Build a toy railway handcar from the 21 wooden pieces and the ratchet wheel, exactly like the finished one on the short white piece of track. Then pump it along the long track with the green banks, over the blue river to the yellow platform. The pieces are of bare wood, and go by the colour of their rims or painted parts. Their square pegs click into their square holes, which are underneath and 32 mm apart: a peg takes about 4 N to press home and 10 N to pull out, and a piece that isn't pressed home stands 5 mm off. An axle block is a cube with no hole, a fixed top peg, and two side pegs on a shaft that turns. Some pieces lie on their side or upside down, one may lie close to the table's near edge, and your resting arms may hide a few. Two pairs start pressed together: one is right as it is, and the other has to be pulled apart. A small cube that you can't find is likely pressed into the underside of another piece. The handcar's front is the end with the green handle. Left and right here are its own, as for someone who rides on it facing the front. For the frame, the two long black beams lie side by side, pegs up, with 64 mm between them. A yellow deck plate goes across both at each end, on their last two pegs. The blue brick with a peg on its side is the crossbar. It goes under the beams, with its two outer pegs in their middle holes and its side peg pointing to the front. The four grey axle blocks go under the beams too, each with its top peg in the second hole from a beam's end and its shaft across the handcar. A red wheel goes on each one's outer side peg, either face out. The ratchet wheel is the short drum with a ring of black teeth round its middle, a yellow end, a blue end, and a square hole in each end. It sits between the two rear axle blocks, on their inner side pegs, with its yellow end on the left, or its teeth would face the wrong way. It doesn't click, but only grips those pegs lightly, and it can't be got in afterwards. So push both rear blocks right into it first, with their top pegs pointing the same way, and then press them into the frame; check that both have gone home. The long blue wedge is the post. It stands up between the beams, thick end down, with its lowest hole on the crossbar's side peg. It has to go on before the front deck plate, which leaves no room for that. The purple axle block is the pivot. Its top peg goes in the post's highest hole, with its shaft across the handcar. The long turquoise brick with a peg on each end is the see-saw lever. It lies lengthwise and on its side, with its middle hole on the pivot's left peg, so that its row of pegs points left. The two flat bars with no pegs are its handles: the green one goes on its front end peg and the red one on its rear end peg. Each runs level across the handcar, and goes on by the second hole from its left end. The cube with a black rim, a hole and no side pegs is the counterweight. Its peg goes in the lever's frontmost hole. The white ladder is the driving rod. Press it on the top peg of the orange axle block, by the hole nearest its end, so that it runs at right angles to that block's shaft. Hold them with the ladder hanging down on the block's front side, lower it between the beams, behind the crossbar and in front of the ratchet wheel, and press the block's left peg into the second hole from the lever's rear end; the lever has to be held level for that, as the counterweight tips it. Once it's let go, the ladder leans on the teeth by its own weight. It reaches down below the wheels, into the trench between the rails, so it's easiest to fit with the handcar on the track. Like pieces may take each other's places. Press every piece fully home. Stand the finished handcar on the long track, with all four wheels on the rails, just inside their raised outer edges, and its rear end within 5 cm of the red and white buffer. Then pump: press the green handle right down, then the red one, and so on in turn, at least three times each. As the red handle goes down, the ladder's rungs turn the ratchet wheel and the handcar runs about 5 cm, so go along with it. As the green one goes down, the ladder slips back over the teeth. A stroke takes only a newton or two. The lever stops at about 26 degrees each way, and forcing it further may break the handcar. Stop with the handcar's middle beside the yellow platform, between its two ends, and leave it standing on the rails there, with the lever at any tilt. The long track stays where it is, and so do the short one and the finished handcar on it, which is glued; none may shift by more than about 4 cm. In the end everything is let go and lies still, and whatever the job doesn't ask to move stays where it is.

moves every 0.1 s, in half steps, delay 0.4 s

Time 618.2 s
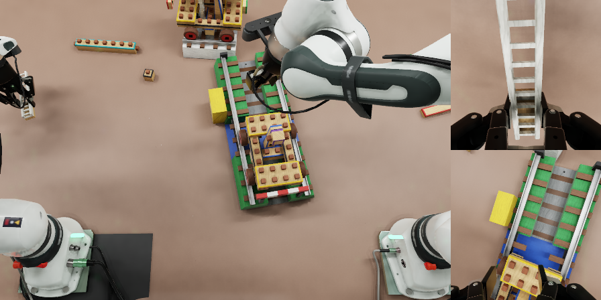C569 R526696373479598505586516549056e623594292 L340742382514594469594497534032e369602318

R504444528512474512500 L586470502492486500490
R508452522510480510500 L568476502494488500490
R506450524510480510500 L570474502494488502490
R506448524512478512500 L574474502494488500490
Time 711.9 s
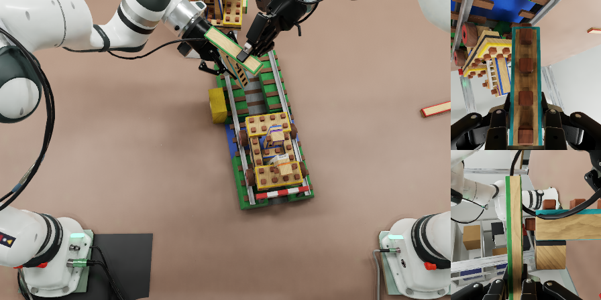C569 R510658366434528430522596517016e621606320 L512698384573543447566473570032e401616331

R502498496
R504498496
R504500496
R504500496
R504502496
R504502496
R504502496
R504502496
R504502496
R504502496
R504502496
R504502498
R504500498
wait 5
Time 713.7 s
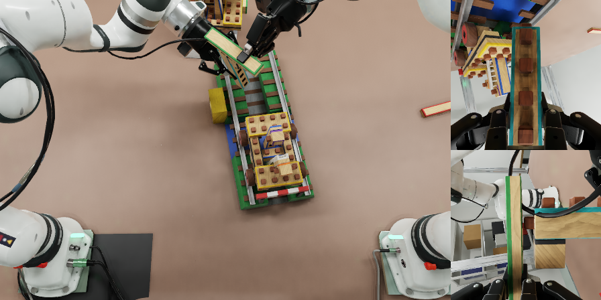C569 R511658366434527430523596516016e621606320 L512698384573543447566473570032e401616331

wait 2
R502498498
R502500498
R502502498
hold
R500504502
R500506502
R500506502
R500506502
R498506504
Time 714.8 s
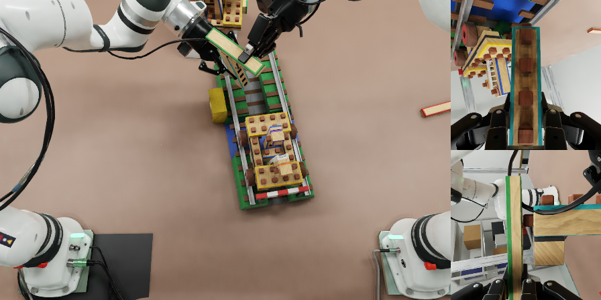C569 R511658366434528430523596516016e621606320 L512698384573543447566473570032e401616331

R500508504
R500508504
R500510504
R500510504
R500512504
R500512504
R500512504
R500512504
R500512504
R500512504
R500510504
R500510504
R498508504 L502496500
R498508504 L502496500
R498508504 L500496500
R498506504 L502496500
R498506504 L500496500
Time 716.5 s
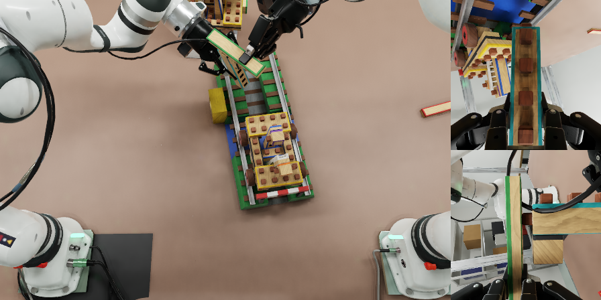C569 R511659365434527430523596516016e622606320 L512699384573543447566473570032e401616331

R498506504 L500496500
R498506504 L500496500
R498506504 L500496500
R498506504 L500496500
R498504504 L502496500
R498502504 L502494500
R498502504 L502494500
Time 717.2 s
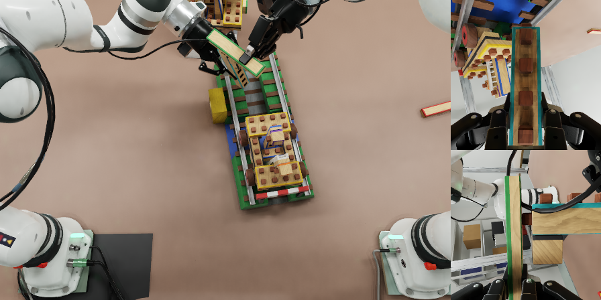C569 R511659366434527430522596517016e622606320 L512699384573543448566473570032e401616331

R498502504 L502494500
R498502504 L502494500
R498502504 L502494500
L502496498
L502496498
L502496498
L502496498
L500496498
R498502502
R496500504
R496500504
R496500504
R494502504
R494502506
R494502506
R494502506
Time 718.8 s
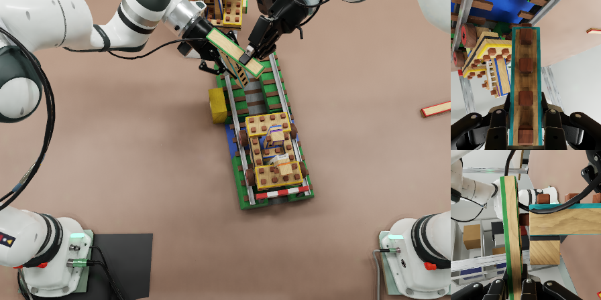C569 R511660366434527430522596517016e621606320 L512698385573543448566473570032e401616331

R494502506
R492502508
R492502508
R492502508
R492502508
R492502508
R492502508
R492502508
R492502508
R492502508
R492502508
R492502508
R492502508
R492502508
R494502508
R494502508
R494502508
R494502508
R494502508
R492502506
R492500506
R492498506
R492496506
R492496504
R492496504
R492494504
R492496504
R492496504
R492496504
R492496504
R492496504
R492496504
R492496504
R492496504
R492496504
R492496504
R492496504
R492496504
R492496504
R492496504
R492492504
R490490502
R490488502
R490486502
R490488502
R490488502
R490490502 L500504498
R490490502 L500504498
R490492502 L500504498
R492494502 L500504498
R494496502 L500504498
R496496500 L500506500
R496492498 L500506502
R496488498 L500508502
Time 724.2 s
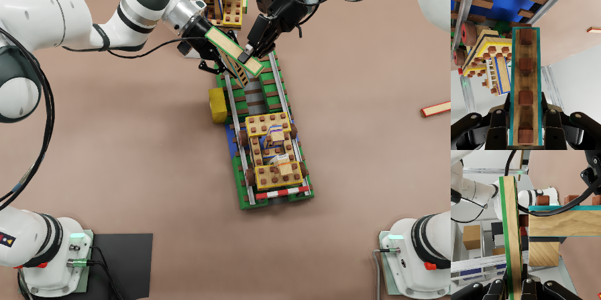C569 R511659366434528430522596517016e621606320 L512698385573543447566473570032e401616331

R496488498 L500506502
R498488498 L500506502
R498490498 L500506502
R498490496 L500506502
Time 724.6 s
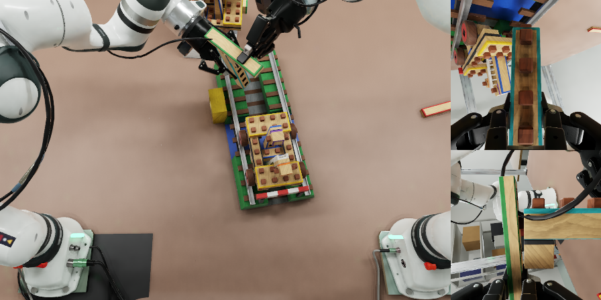C569 R510660367434528430523596516017e621607321 L512698384573543447566473570032e401616331

R500492496 L502506502
R500494496 L502506502
R502496498 L502506502
R502498498 L502504502
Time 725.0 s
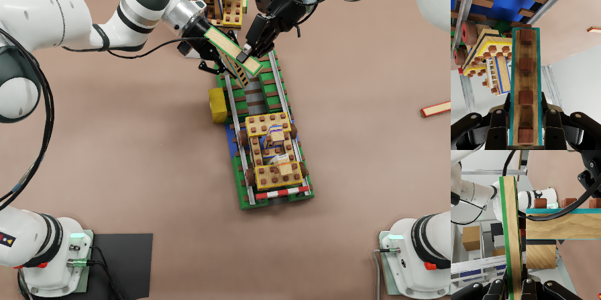C569 R510660367434528430523596517017e621607321 L512698384573543447566473570032e401616331

R504498496 L502504504
R504498498 L502504504
L502504504
L502504504
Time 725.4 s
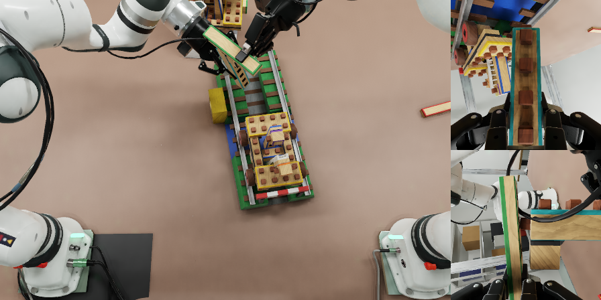C569 R510659367434528430523596517017e621607321 L512698384573543447566473570032e401616331

L502504504
L502504504
R500498500 L502502502
R498496500496500498490
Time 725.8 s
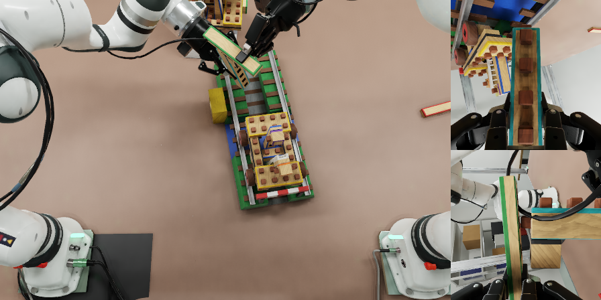C569 R510659366434528430523596517017e621607321 L512698384573543447566473570032e401616331

R498496500496502496490
R496496502494502496490
R496496502496502496490
R496496502496502496490
R496496502
R496498502
hold
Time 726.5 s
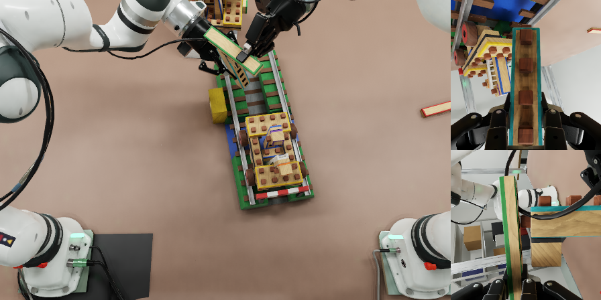C569 R510659366435528430525596515017e621607321 L512698384573543447566473570032e401616331

hold
hold
hold
hold
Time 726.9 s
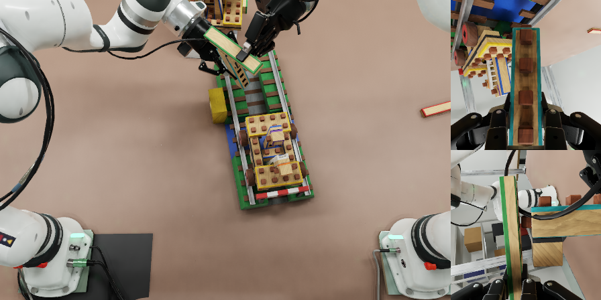C569 R510658366435528430526596513017e621607321 L512698384573543447566473570032e401616331

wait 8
R502500500
R502500502498502498490
hold
hold
R502502502
hold
R502502500
R502504500
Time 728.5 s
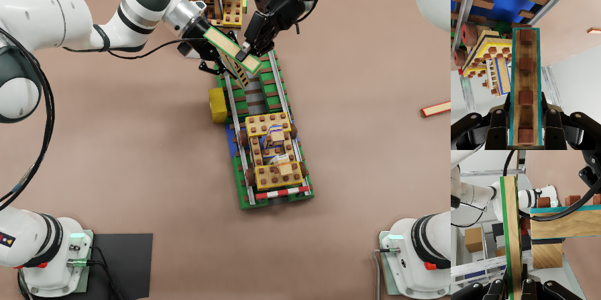C569 R510658367435528430527595512017e621607321 L512698384573543448566473570032e401616331

R502504498
R502504498
R502506498
R502504498
R502504498
R502504498
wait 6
R500502500
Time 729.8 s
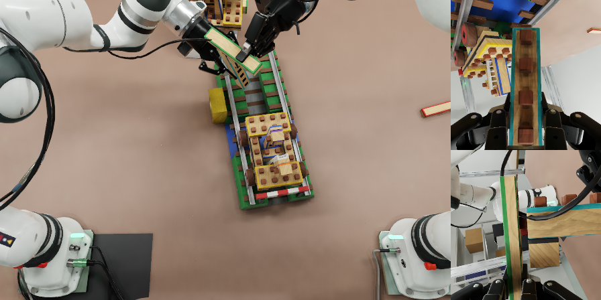C569 R510659367434528430528595512016e621607321 L512698384573543447566473570032e401616331

R500504502
R502506502
R504510502 L500498500
R504516504498500498490 L500496502
R506518506496502496490 L500492502500500498490
R506520508494502494490 L500488502
R508522510490504492490 L502484504502500498490
R508524510490504494490 L502482504
R510526510490504494490 L502480502
R510526510494502494490 L502480502
R510528508498500494490 L502482500
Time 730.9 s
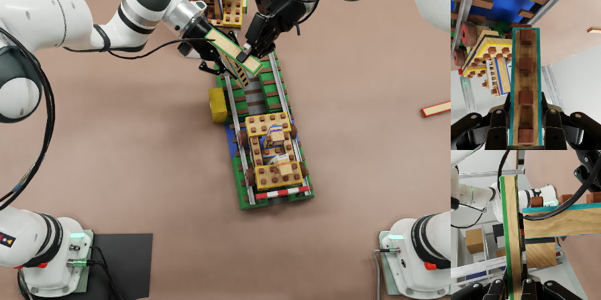C569 R510660367434527430528595511016e621607322 L512698384573543447566473570032e401616331

R510528508500500492490 L502482500
R510526508502500490490 L502482500
R510526508500502488490 L502482500
R510524508498502488490 L502482500
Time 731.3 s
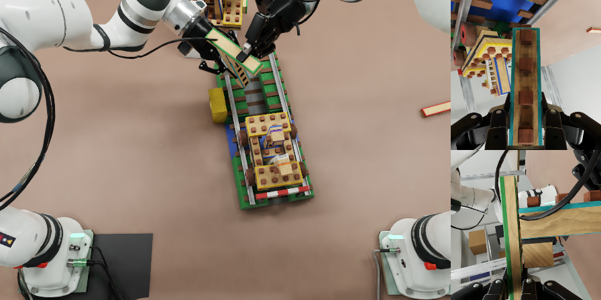C569 R510660367433526430528596508016e621607322 L512698385574543448566472570032e401616331

R508522506500500492490 L502486500
R508518504500500494490 L500492498
R506516502502498496490 L500496498
R504514500504498498490 L498500496
R504512500506496500490 L498502496498500500490
R502510498508496502490 L498506496
R502506498508496502490 L498506496
R502502496506496500490 L498506496
R502502496506496500490 L498508496
R502502496506498500490 L498508496
R502504496506498500490 L498508496
R502504496506498498490 L498508496
R502504496506498498490 L498508496
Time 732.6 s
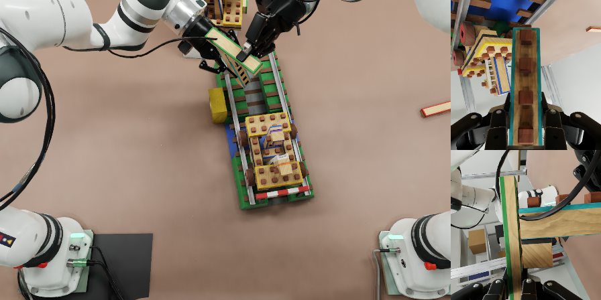C569 R510660367433526430527596509016e621607322 L512697385574543447566472570032e401616331

R502504496506498498490 L498508496
R502504498 L498508498
R502504500 L498504500
R504506500 L498504500
R504506500
R504504500
R502502500
R502502502
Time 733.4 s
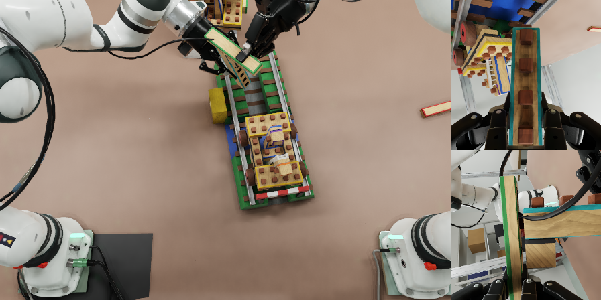C569 R510659367434526430527596511016e621607322 L512698384574542447566473570032e401616331

hold
hold
R504504502 L500500502
R504508502 L500498502
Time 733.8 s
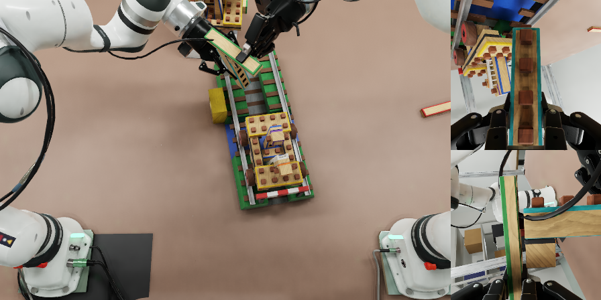C569 R510660367434528430527595512016e621607321 L512698384574542447566473570032e401616331

R506512504496500498490 L500494502
R508516506 L500490502
R510522506494502496490 L502484502502500498490
R512526508492502496490 L502480502
R512528508492502496490 L502478502
R512530510490502496490 L502474502504502498490
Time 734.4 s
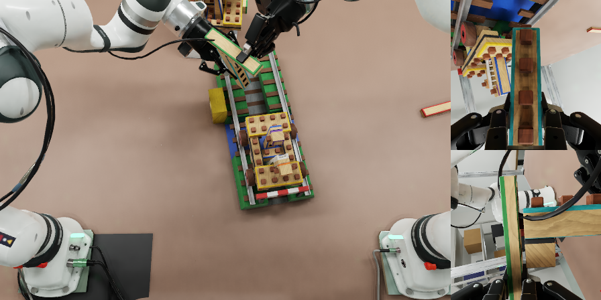C569 R510660367434528430528595513016e621607321 L512698384574543447566473570032e401616331

R512532512488504494490 L502470502
R510530510490504498490 L500470502
R510530510490502500490 L500470500
R510530510492502500490 L500470500
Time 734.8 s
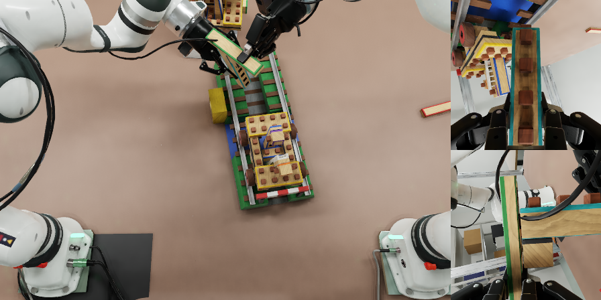C569 R511661367434528430528595512017e621607321 L513698385574543448565472570032e401616331

R510532508496500500490 L500470498
R510532508498500498490 L500470498
R508532508498500494490 L500470496
R508532508496502492490 L500472494
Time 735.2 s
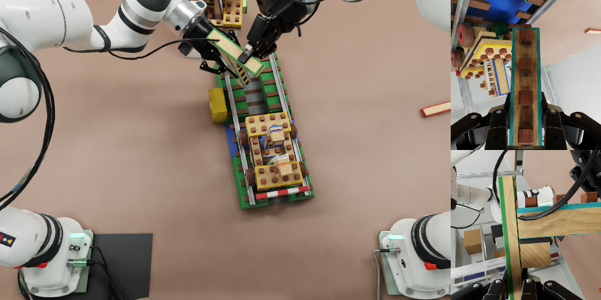C569 R511661367434528430528595512017e621607321 L513698385574543449565472571032e401616331

R508532506492502492490 L500476492
R508538506492502492490 L500482490
R508542506490504492490 L500486490
R508546508490504492490 L500490492
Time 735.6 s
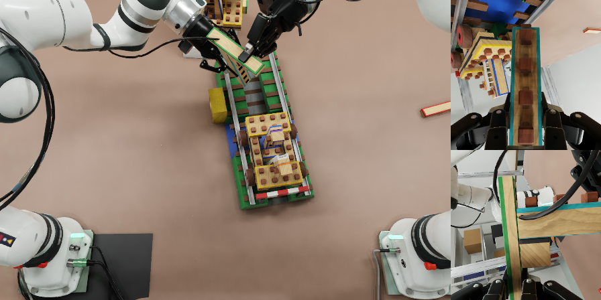C569 R511661368434528430527595513017e621607321 L513697386574544449565470570032e401616331

R508546510490504492490 L500492492
R506548510490504492490 L500492494
R506548512490506492490 L500494496
R506548512490506492490 L500494498
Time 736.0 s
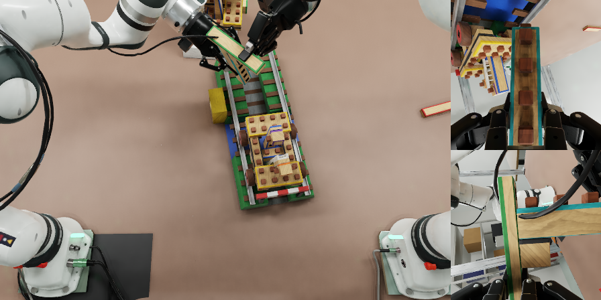C569 R511659367434528430527595513017e621607321 L513695386574544449566470569032e401616330

R506550512490506492490 L500496498
R506550514490506492490 L502496498
R506552514490506492490
R506552514490506492490
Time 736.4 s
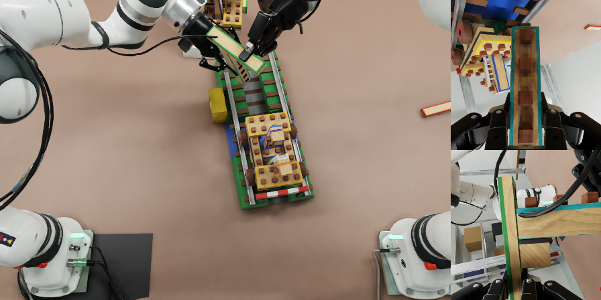C569 R511659367435528430526596513017e621607321 L512695385574543448566470569032e401616330

R506554514492506490490
R506554514492506490490
R506554514492506490490
R506554514492506490490
R500500500500500500490 L500500500
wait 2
R500514504 L500514504
R500522506 L500522504
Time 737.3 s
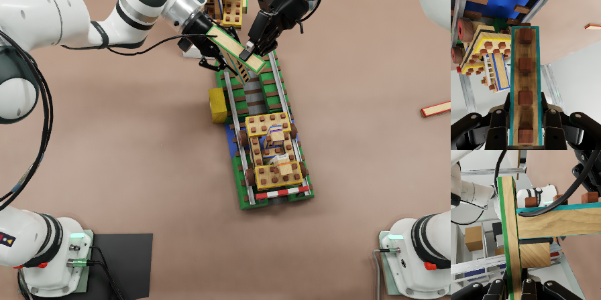C569 R512658367435527429526596513017e621606321 L512694385574543448566471569032e401615330

R500526506 L500526504
R500526506 L500526504
R500524506 L500526506
R500522508 L500524508
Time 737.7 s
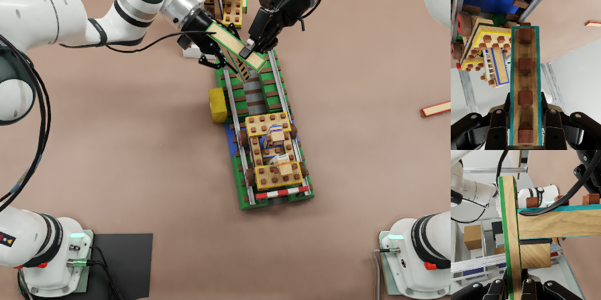C569 R512655366435528429525596515017e622606320 L512691384574543447566470569032e400614329

R500518510 L502518510
R498512508 L502512508
R498506506 L502504508
R498502504 L502500508
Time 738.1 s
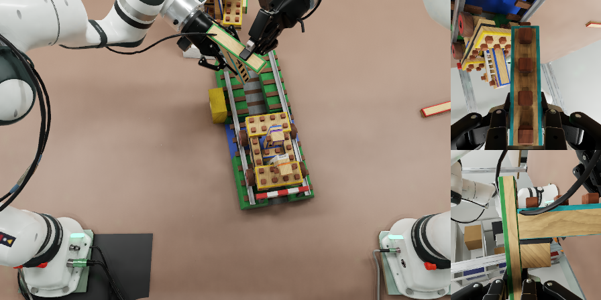C569 R512656366435528429526596514017e622606320 L512693384574543447566471569032e400614329

L502496506
L502494504
L500496502
L500496502
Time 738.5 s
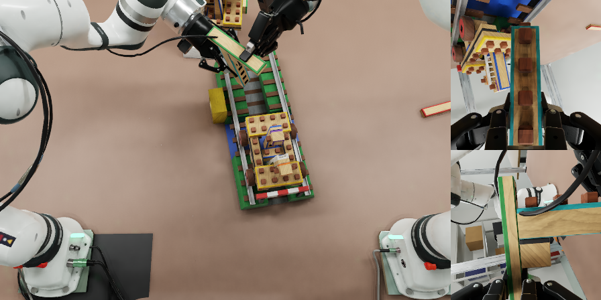C569 R512658367435527429526596513017e622607321 L512695384574543448566472570032e401615330

L500496500
L500496500
L500496500
R500498500500500500514
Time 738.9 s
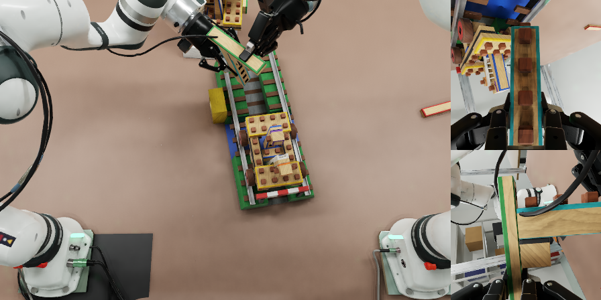C569 R512658367435527429526596513017e621607321 L512695385574543448566471570032e401615330

R500498500500500500513
R500498500500500500513
R498494498500500500505
R498492496 L498506494
R498492496 L498506494
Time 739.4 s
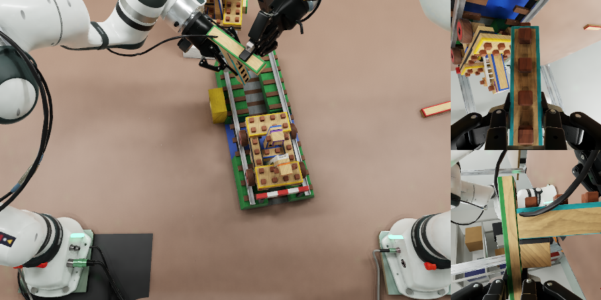C569 R512659367435528430526596513021e622607321 L513695385574543448566470569032e401615330

R498492496 L498506494
R498492496 L498506494
R498492496 L498506494
R498492496 L498506494
R498492496 L498506496
R498492498500500502516 L498506496
R498492498500500500516 L498506498
R498492498500500500515 L498506500
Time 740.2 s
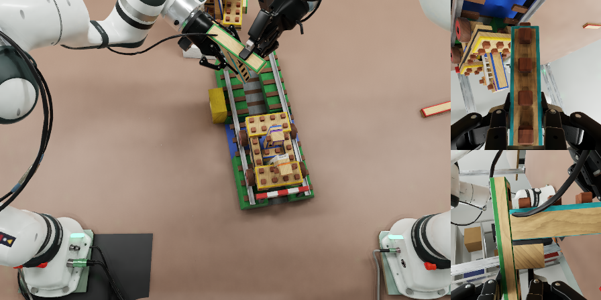C569 R512659367435528430527595513030e622607321 L513694385574543448566470569032e401615330

R500492496 L500508506
R500492496 L498508508
R500492496 L498508508
R500492496 L498508508
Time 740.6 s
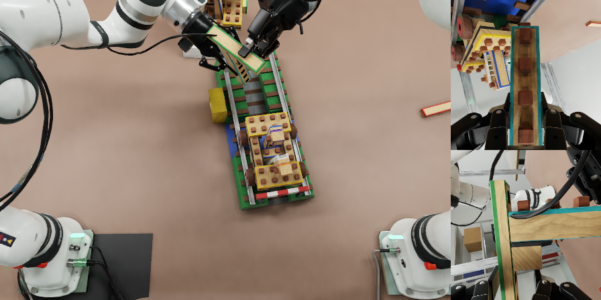C569 R512659367434528430527595513046e622607321 L513693384574542447566470569032e401615330

R500492496 L498508506
R500492496 L498506504
R500492496 L498504502
R502494498
R504494502
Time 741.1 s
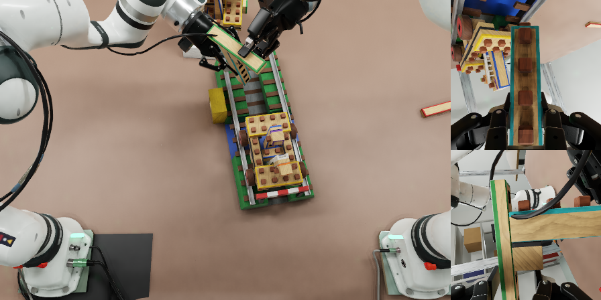C569 R512659367434528430527595513046e622607321 L513694385574542447566471569032e401615330

R512494512
R518492520
R526490530
R530490534
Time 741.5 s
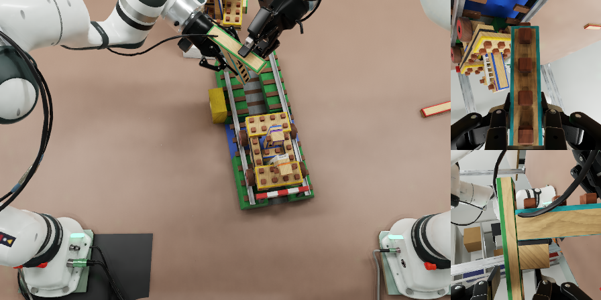C569 R512658367435528430527595514046e622606321 L513694385574543448566471569032e401615330

R530492534
R522498528
R520502524
R516506522
